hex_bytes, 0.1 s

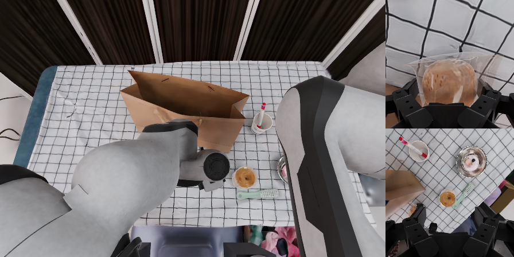R 263 494 164, -1 100 0, 66 0 -75, 75. L 31 824 197, -9 96 27, -95 0 -31, 85. Camera 842, 0 93 38, 100 0 0

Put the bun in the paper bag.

8008008008008008001DA8027FD803800800800000
